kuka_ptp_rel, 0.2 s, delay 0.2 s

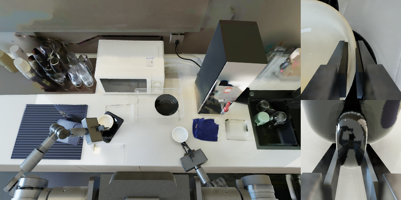R joints 82 -63 -126 -75 28 -26 -6, 327 -236 21, 89 42 -19, 43 -90 1, 15. L joints -87 -56 118 -108 126 -52 -131, 405 258 100, 31 -61 -73, -93 -34 -11, 5. Camera 25 -20 1368, 42 0 -91, 1 -100 0

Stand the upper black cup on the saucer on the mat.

R: GRIP(0.0)
L: PTP_REL {A1 0.65, A2 -0.02, A3 -0.09, A4 0.75, A5 -0.34, A6 0.95, A7 1.10}
L: GRIP(0.0)
